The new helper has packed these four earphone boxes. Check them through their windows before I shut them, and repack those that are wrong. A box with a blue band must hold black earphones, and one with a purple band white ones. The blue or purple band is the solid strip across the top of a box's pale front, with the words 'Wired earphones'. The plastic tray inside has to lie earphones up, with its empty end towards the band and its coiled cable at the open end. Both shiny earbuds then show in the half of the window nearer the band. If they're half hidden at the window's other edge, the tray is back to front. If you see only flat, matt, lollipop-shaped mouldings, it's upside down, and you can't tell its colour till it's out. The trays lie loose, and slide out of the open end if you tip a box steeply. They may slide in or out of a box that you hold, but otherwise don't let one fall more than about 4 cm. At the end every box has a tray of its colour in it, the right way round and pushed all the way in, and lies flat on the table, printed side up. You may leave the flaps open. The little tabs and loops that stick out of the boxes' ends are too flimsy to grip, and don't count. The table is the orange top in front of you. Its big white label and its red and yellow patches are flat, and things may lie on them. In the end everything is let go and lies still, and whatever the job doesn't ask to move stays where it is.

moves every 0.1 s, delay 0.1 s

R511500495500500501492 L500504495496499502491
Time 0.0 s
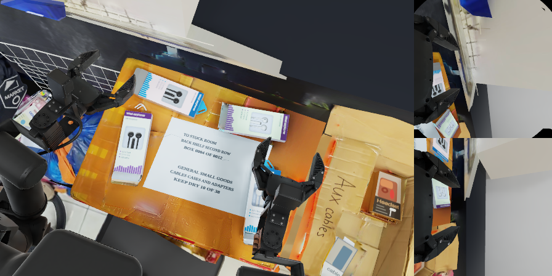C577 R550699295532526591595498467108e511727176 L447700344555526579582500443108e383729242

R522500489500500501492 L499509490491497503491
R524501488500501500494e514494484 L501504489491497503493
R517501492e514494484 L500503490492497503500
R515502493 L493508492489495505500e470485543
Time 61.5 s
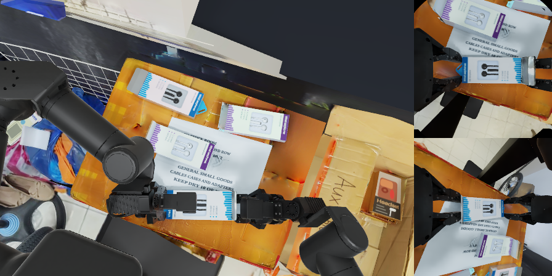C577 R515749256443582501503500600029e569659176 L467749257514599500498500400044e402664308

R517499499
R515501500
R506501500e499504496
Re499504497
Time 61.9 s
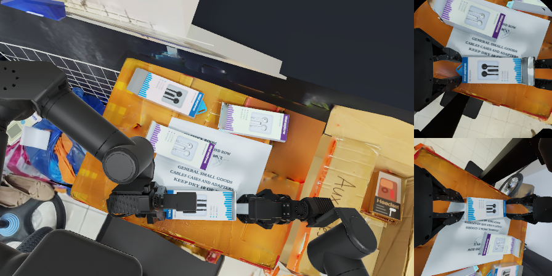C577 R520748256443582501502500600029e569660176 L467749257514599500498500400044e402664308

hold
hold
hold
hold
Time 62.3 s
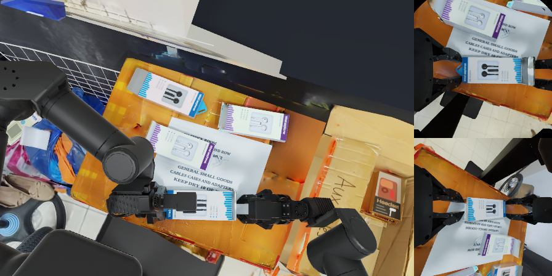C577 R520748255442582501502500600029e569660175 L467749257514599500498500400044e402664308

hold
R508498500500500500540 L494489500500500500540
R515495500500500500540 L488479500500500500540
R524480501501500500540 L490459501501501499540
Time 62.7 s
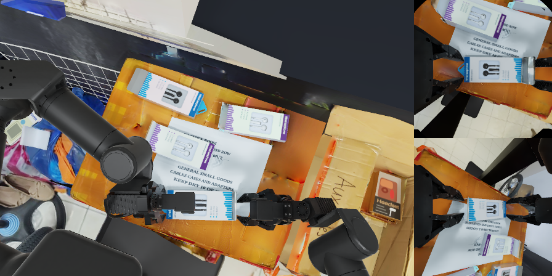C577 R522748255443582500502501600057e568660174 L465746256513599499498499400072e400660308

R527466501501500500540 L492444502501501499528
R525456504501501499532 L498450504501500498516
R518453504501501499520 L501463505502500499507
R509462504502500500509 L500481502
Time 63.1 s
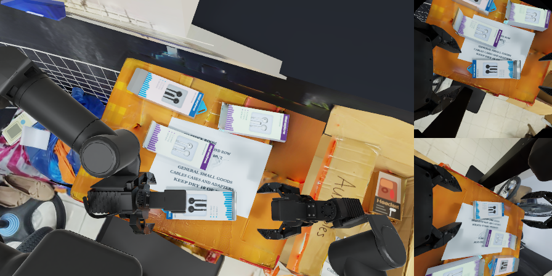C577 R531732255443582500502501600098e568657171 L463727256514599499499499400099e396650308

R503473503 L501494502
R500487501 Le499492499
R500495502 Le499492499
hold
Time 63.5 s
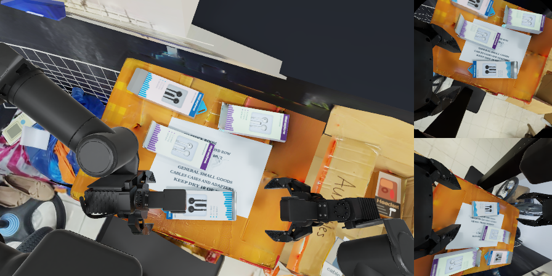C577 R532725255442582501502500600100e568655169 L463725257514599500498500400099e396646308

hold
hold
hold
hold
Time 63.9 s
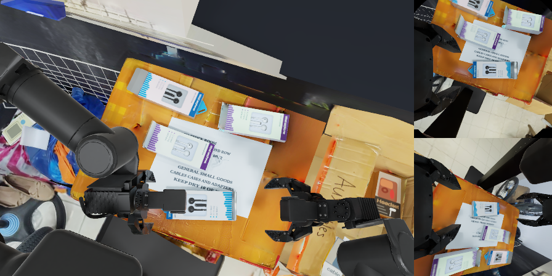C577 R532725255442582501502500600100e568655169 L463725257514599500498500400099e396645308

hold
hold
hold
hold
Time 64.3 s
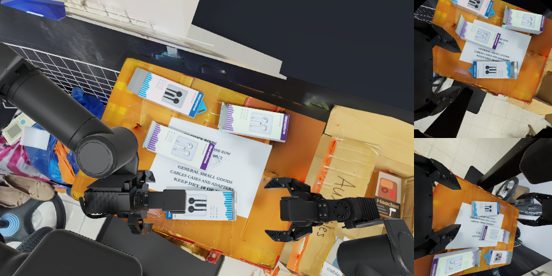C577 R532725255442582501501500600100e568655169 L463725257514599500498500400099e397645308

hold
hold
hold
hold
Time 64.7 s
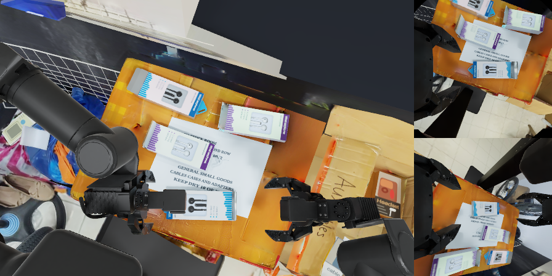C577 R532725255442582501501500600100e568655169 L463725257514599500498500400099e397645308

done
